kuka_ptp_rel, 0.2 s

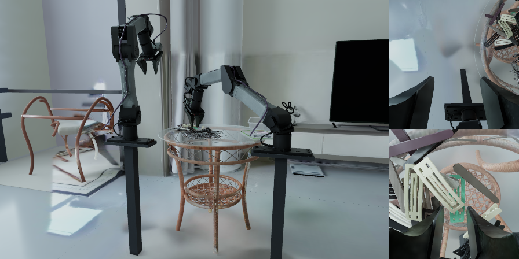R joints 51 153 145 -56 3 6, 371 137 22, 31 30 -90, 69 -72 0, 29. L joints 10 86 110 -82 6 10, 295 350 308, 54 -1 -84, -3 -100 -1, 59. Camera -959 -281 252, 94 29 -18, 30 -95 0

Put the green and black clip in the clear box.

R: PTP_REL {A1 -0.09, A2 0.01, A3 -0.57, A4 0.62, A5 -0.29, A6 0.00}
R: GRIP(28.5)
L: GRIP(60.5)
